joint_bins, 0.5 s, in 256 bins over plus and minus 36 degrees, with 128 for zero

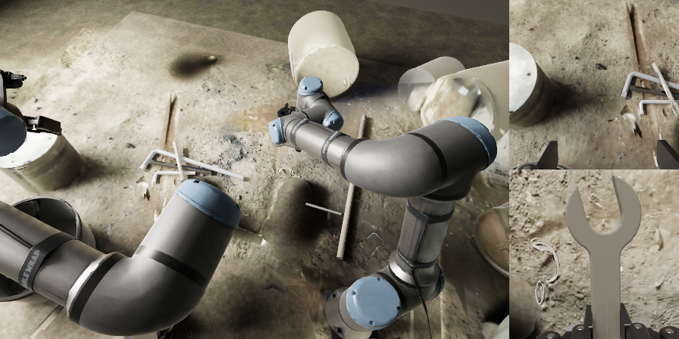R joints -67 -112 -100 -58 89 -49, 599 -197 89, 0 -2 -100, 95 -30 1, 26. L joints -24 -66 -102 -89 64 63, 375 534 435, 48 1 -88, 0 -100 -2, 88. Camera -124 4 996, 56 -2 -83, -1 -100 1

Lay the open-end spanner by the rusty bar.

112 112 119 154 128 112 1 128 128 128 128 128 128 255
